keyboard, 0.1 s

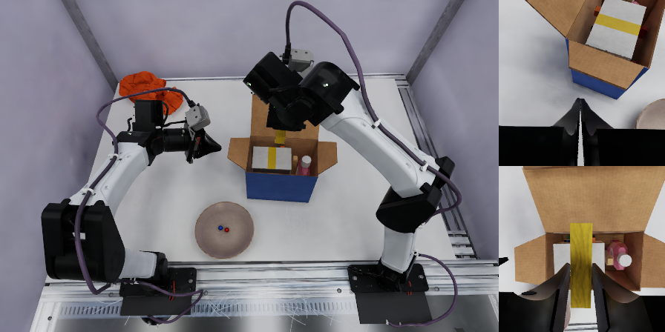R 66 550 445, 2 71 70, 99 7 -10, 22. L -100 665 447, 90 34 27, 29 -1 -96, 0. Camera 855, -2 86 50, 100 2 0

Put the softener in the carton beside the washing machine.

R> f5 s1 k1 l1 x22
